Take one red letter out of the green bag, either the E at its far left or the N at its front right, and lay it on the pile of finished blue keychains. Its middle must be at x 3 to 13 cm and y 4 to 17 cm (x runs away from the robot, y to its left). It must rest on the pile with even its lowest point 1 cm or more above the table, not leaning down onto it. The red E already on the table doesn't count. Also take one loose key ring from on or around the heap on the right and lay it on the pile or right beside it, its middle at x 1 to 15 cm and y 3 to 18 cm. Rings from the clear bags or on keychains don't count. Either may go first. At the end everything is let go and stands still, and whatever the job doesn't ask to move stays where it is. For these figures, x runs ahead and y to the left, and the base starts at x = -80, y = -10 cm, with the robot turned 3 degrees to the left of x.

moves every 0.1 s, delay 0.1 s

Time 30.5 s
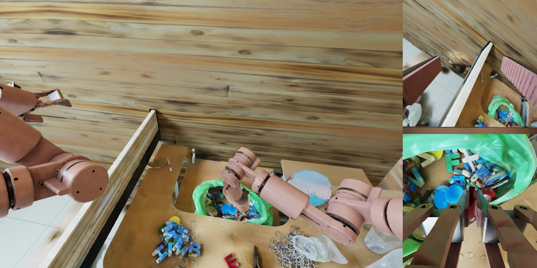C538 R540681358526593527572500430008e573600302 L397571371501561579588463528081e431572317 E500537

R499486500
R500491500
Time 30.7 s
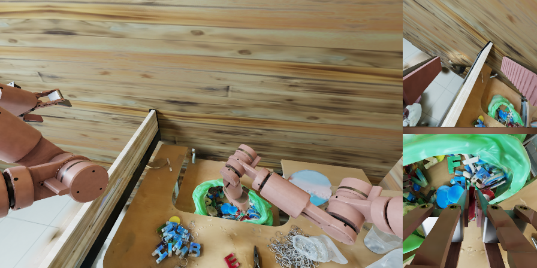C538 R540678358526593527572500430008e574600302 L397571371501561579588463528081e431572317 E500537

R499492499
R497488497
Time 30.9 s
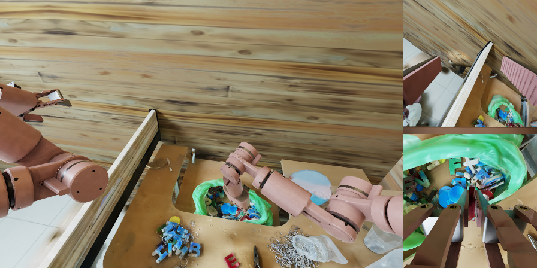C538 R540676358526593527572500430008e574600303 L397571371501561579588463528081e431572317 E500537

R496487498
R497487498
